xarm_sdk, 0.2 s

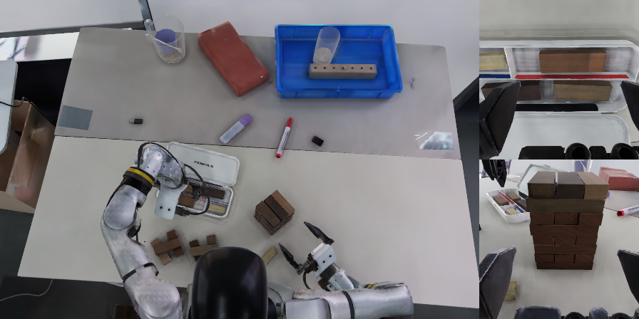R 190 -147 57, 75 64 -14, 65 -76 -1, 80. L 295 150 65, -1 0 -100, 25 97 -1, 80. Camera -16 -16 1086, 37 1 -93, 1 -100 0
right.set_servo_cartesian([189.8, -146.8, 57.2, -176.5, -81.7, 36.9])
right.set_gripper_position(841)
left.set_servo_cartesian([294.6, 149.7, 64.9, -179.7, -0.6, 165.6])
left.set_gripper_position(839)

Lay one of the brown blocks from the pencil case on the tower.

right.set_servo_cartesian([189.9, -146.9, 57.2, -177.1, -81.8, 37.5])
right.set_gripper_position(850)
left.set_servo_cartesian([292.5, 151.8, 62.6, -179.9, -1.2, 165.4])
left.set_gripper_position(850)
